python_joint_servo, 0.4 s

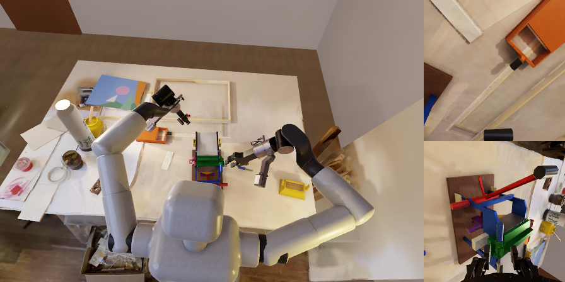R joints 117 64 -108 -105 12 -55 45, 357 -108 202, -2 71 -71, -8 70 71, 31. L joints -117 18 128 -54 89 -55 35, 617 125 161, 31 -22 -92, 72 69 8, 10. Camera -195 -36 1152, 57 1 -82, 6 -100 3
right.servo_j([2.036, 1.119, -1.890, -1.835, 0.208, -0.968, 0.794])
right.gripper.move(0.031)
left.servo_j([-2.044, 0.316, 2.241, -0.942, 1.548, -0.959, 0.617])
left.gripper.move(0.010)

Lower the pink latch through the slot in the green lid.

left.servo_j([-2.395, 0.159, 2.198, -1.323, 1.761, -0.689, 0.589])
left.gripper.move(0.000)
